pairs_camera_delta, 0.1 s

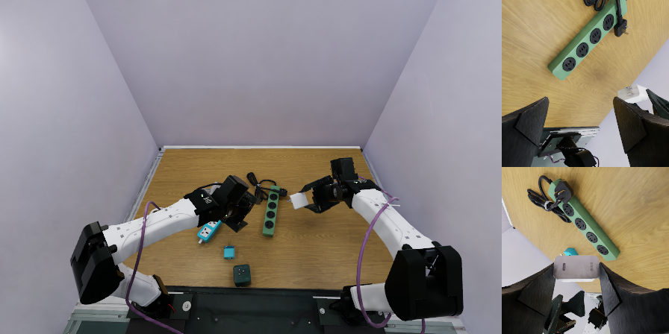R 203 116 788, -28 17 94, 36 93 -6, 53. L -3 160 755, 32 13 94, 53 -84 -6, 82. Camera 828, -3 -67 -74

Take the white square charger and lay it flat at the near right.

R: position x=+22 y=+43 z=-14 rotation rx=-12.6 ry=-6.5 rz=-9.7 grip=-14 | L: position x=-11 y=+35 z=-27 rotation rx=-6.2 ry=+2.3 rz=+14.3 grip=+1
